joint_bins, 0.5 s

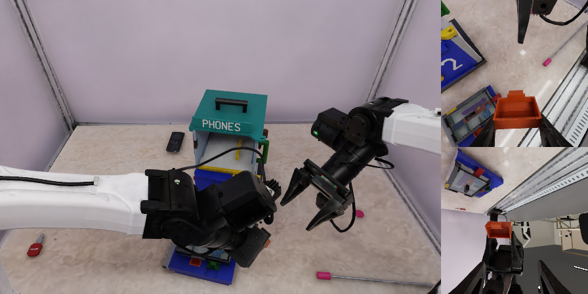R joints 32 89 74 -75 -56 87, 157 -140 216, -44 71 -55, -84 -55 -3, 61. L joints -80 103 87 -39 -18 -27, 130 -50 180, 39 -48 -79, -75 -66 3, 50. Camera -174 19 664, 76 -2 -65, -2 -100 0

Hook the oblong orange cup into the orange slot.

128 128 128 128 128 128 169 141 132 123 84 137 75 25
